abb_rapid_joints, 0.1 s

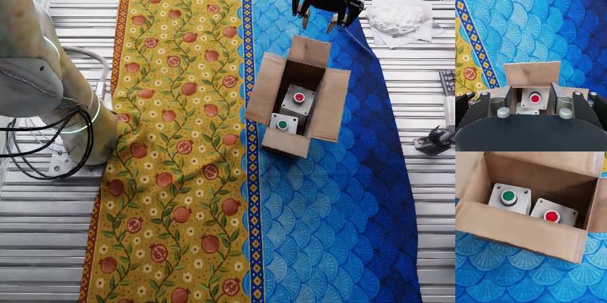R joints 17 -16 14 101 -6 24 -39, 556 178 236, -1 -1 -100, 96 -29 -1, 48. Camera 350 -368 826, 0 37 -93, 100 0 0
MoveAbsJ [17.1,-16.0,13.6,100.6,-6.0,24.3,-39.4], vmax, fine, tool0;
g_MoveTo 47.6;

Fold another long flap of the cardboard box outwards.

MoveAbsJ [16.9,-15.1,13.7,99.3,-5.6,22.8,-39.7], vmax, fine, tool0;
g_MoveTo 83.0;
